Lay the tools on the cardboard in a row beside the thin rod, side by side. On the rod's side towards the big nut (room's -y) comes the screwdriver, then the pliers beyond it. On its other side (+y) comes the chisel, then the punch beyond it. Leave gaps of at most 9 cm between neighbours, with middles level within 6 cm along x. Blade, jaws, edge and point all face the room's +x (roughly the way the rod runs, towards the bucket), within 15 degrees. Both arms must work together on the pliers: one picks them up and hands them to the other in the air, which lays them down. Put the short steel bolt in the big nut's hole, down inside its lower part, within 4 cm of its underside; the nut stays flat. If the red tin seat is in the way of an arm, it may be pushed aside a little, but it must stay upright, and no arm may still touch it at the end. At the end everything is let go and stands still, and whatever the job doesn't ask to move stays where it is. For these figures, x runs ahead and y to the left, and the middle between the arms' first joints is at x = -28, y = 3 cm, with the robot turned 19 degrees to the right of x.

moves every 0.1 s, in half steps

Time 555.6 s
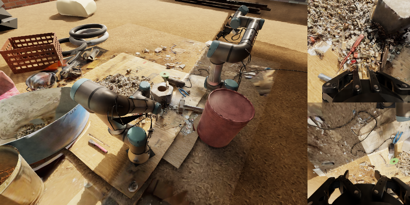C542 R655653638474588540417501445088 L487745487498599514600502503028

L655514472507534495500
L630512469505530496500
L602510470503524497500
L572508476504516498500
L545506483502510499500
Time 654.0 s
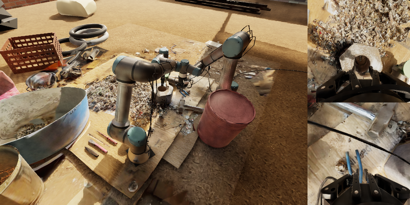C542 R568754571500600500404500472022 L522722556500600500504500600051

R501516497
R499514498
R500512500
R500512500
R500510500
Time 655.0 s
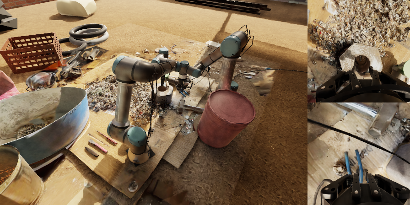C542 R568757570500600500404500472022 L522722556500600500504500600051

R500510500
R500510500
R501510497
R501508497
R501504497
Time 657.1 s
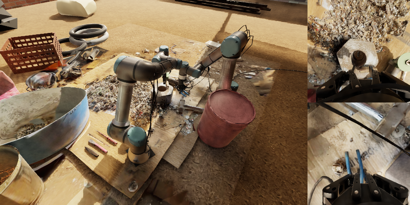C542 R568757568500600499408500460016 L527719560507600499507501600051

R496462502 L530488524498504490500
R496458502 L532488526498504490500
R497462503 L527490523498504490500
R497458503 L530490524498506490500
R495456504 L530488526500506489500
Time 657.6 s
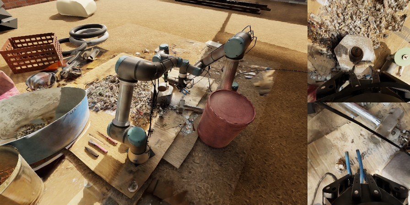C542 R568752568500600500409500459016 L532718564513599498509501600051

R495462504 L527490523500506489500
R497458503500492500490 L526490522500504489500
R498456505500482500490 L526490522498504490500
R500452504500474500490 L526490522498504490500
R500456504500474500490 L523492519499504492500
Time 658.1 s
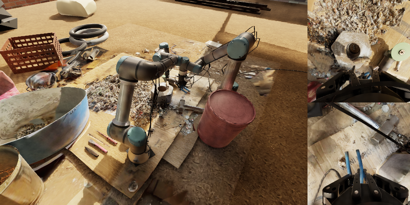C542 R568746568500600500411500454016 L536716567518598497512501599051

R500456506500472500490 L523492519499504492500
R500454506500472500490 L523492519499504492500
R500452506500468500490 L524492520499504492500
R500456504501472502490 L520494518500504494500
R500454504501472502490 L521492519500504494500
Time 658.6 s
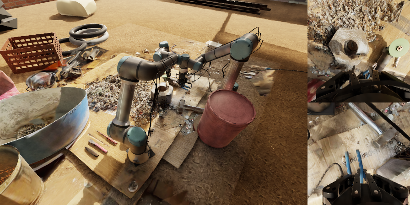C542 R568740569501600500419500441016 L539714570522597496514501599051

R500454504501470502490 L523492519499504492500
R500450506501468502490 L524492520499504492500
R500456506500472500490 L520494518499504492500
R500454506500472500490 L522494517499504492500
R500454504500470500490 L523492519499504492500
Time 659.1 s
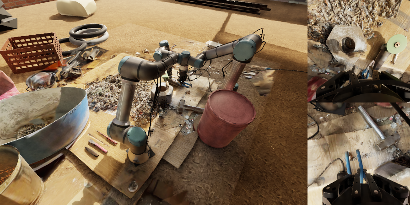C542 R568734569500600500429500429016 L543713572526597495516501599051

R500450504500468500490 L524492520499504492500
R500456504501472502490 L520492518500504494500
R502454506501472502490 L521492519499504492500
R502454506501470502490 L523492519499504492500
R502452506500470500490 L523492519499504492500
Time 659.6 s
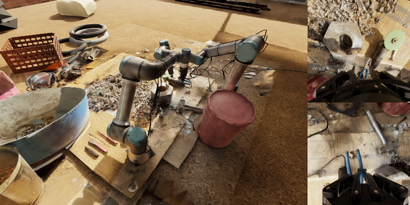C542 R568728569500600499441500419016 L546711575530595494518500598051

R500456504500472500490 L520494518499504492500
R500458504500474500490 L520494516498504494500
R500460504502474499490 L520494516498502494500
R500462504503476501490 L518494516498502494500
R502464504503478501490 L517496515500502494500
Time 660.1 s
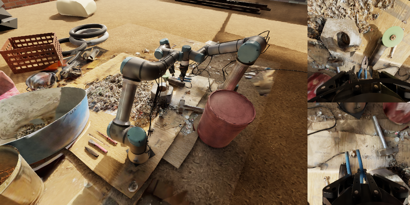C542 R568722570500600499453500412016 L549710577533594493520500598051

R502466504501478502490 L516496513500502494500
R502470504501482502490 L514498512
R500466504500488500490 L510486509
R499460503500492500490 L507476506
R499454503 L503466503
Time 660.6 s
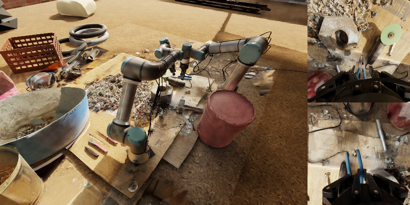C542 R569718570500600500460500408016 L551708578535593493520500598051

R499450503 L502460504
R499458503 L501464502
R499468503 L501472502
R501478502 L501482502
R501486502 L501488502
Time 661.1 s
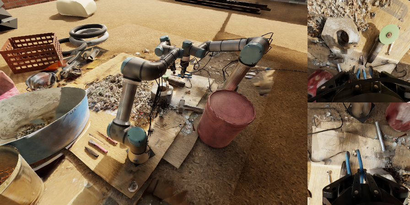C542 R568713570500600499461500408016 L551704579535593492520500598051

R501490502 L498492501
R501494502 L498494501
R499494503 L498498501
R499496503
R499496503
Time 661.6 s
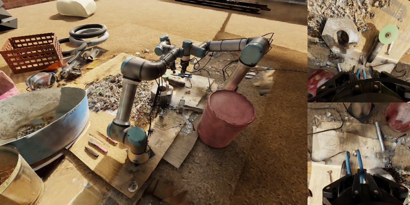C542 R568712570500600500461500408016 L551703579535593493520500598051

hold
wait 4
L506510498
L510516498
L512522497
L516524496
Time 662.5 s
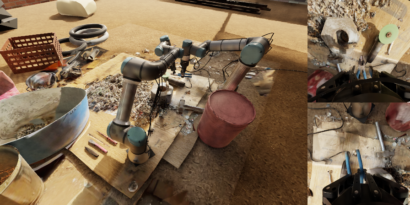C542 R568711570500600500461500408016 L551704579535593493520500598051

L516526496
L514526496
L512526497
L512524497
L510522498
